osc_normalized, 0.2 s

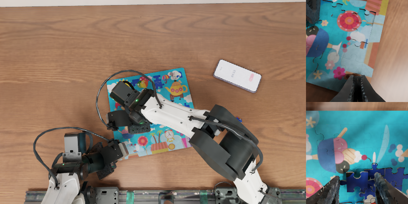R 248 108 28, 2 21 -98, 98 16 6, 41. L 138 157 20, 28 -60 -75, -90 -43 1, 0. Camera 27 30 890, 33 1 -95, 0 -100 -2

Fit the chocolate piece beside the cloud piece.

[0.000, 0.002, -0.006, 0.000, 0.000, 0.000, 0.21, 0.000, 0.000, 0.000, 0.001, -0.003, 0.000, 1.00]
